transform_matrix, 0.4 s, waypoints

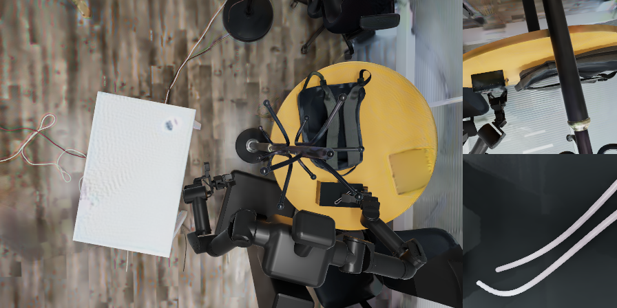R 228 -469 50, 8 -34 -94, 98 21 0, 76. L 144 285 118, 46 -88 -11, -15 -20 97, 107. Camera 316 385 1746, -3 -3 -100, 26 -97 2
right matrix: -0.191 0.978 0.077 0.228 0.916 0.206 -0.344 -0.469 -0.353 0.005 -0.936 0.050; gripper: 0.076
left matrix: 0.877 -0.146 0.457 0.144 0.427 -0.197 -0.882 0.285 0.219 0.970 -0.110 0.118; gripper: 0.107

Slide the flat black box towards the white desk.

right matrix: -0.241 0.968 0.074 0.216 0.927 0.252 -0.278 -0.388 -0.287 0.002 -0.958 0.046
left matrix: 0.916 -0.029 0.400 0.087 0.399 -0.041 -0.916 0.205 0.043 0.999 -0.026 0.080
